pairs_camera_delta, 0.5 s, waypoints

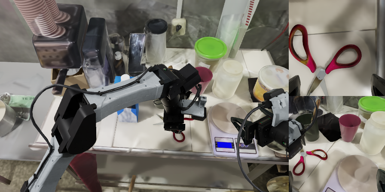R 297 51 577, -38 -37 85, 90 -37 24, 98. L 122 88 726, 30 56 77, -13 83 -55, 82. Camera 721, -4 -61 -79

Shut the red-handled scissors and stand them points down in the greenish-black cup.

R: position x=+0 y=+0 z=+0 rotation rx=-0.5 ry=+0.4 rz=-0.1 grip=+1 | L: position x=+15 y=+17 z=+24 rotation rx=-3.6 ry=+3.1 rz=+7.7 grip=+1
